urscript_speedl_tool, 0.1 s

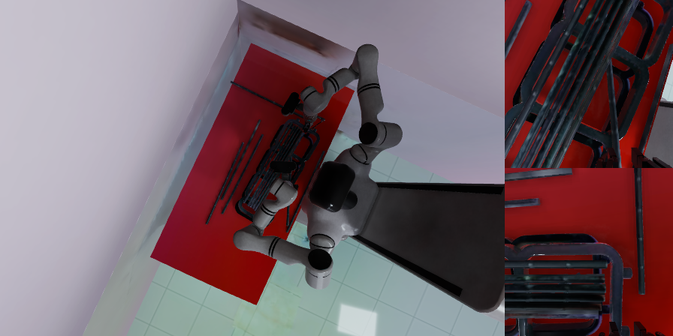R 258 1219 243, 18 98 -10, 51 0 86, 25. L 160 1204 -31, 20 98 1, 98 -20 -7, 25. Camera 1326, 0 100 4, 100 0 0

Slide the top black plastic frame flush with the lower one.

speedl(in_tool([-0.010, 0.006, 0.082, 0.00, 0.00, 0.00]), a=5) # right
rq_move(149) # right
speedl(in_tool([-0.050, -0.007, 0.099, -0.01, -0.07, -0.07]), a=5) # left
rq_move(155) # left
